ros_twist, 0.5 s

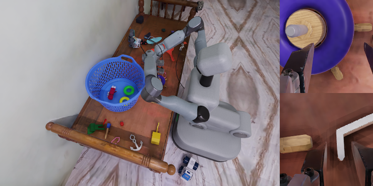R 438 -237 15, 20 45 -87, 91 -41 -1, 25. L 330 -136 141, -24 -12 -96, -18 98 -8, 47. Camera 241 638 1180, 16 -49 -86, -95 -31 0

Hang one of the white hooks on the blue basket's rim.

right_twist: {linear: {x: 0.000, y: 0.000, z: -0.001}, angular: {x: 0.01, y: 0.00, z: 0.00}}
right_gripper: {position: 0.000}
left_twist: {linear: {x: 0.000, y: 0.000, z: 0.000}, angular: {x: 0.00, y: 0.00, z: 0.00}}
left_gripper: {position: 0.048}
